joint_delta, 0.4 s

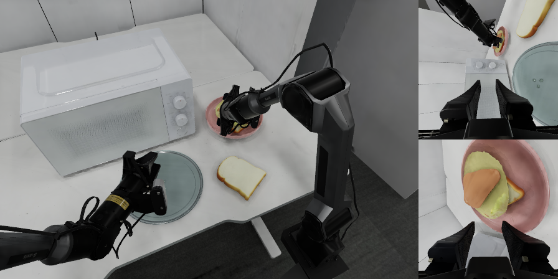R joints 8 111 -56 72 -16 56, 468 -296 80, 69 -15 -70, -55 52 -65, 56. L joints -53 97 -28 -9 -52 86, 281 -5 190, 71 -68 -21, -24 5 -97, 30. Camera -112 21 727, 58 -26 -77, -40 -92 0

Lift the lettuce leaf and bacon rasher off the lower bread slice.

R492520487527506479499 L500500500500500500499
